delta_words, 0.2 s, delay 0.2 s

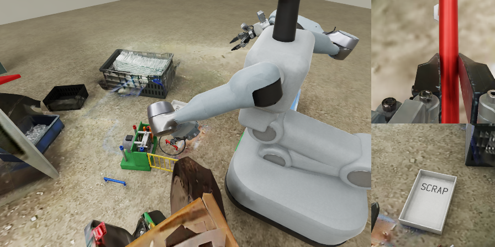R 281 548 1225, -81 58 6, 7 -1 100, 101. L -95 1007 811, -38 87 32, 64 0 77, 13. Camera 1090, 0 71 70, 100 0 0

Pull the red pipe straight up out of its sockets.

L down 14 near 1 tipaway 0 close 13
